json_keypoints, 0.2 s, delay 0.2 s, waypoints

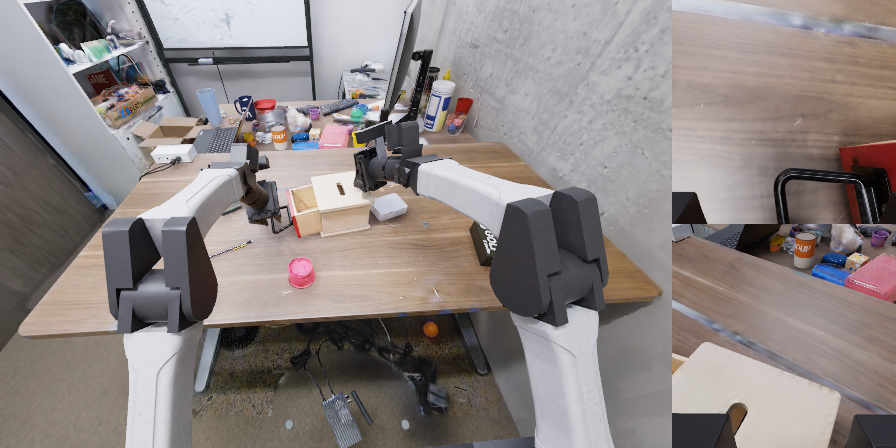R 619 -63 122, 75 47 -46, 53 -85 1, 20. L 576 191 34, 54 -12 -83, 5 -98 17, 37. Camera 71 42 542, 69 -5 -73, -8 -100 -1
{"right": {"points": [528.7, -119.9, 176.9, 608.4, -46.3, 121.9, 629.9, -80.4, 122.2]}, "left": {"points": [511.1, 205.3, 133.8, 577.1, 162.5, 38.8, 574.4, 218.6, 28.8]}}

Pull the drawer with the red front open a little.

{"right": {"points": [528.4, -120.5, 169.1, 606.2, -47.9, 110.2, 627.7, -82.4, 110.0]}, "left": {"points": [510.8, 205.3, 135.8, 576.2, 180.8, 37.7, 575.3, 200.5, 34.3]}}
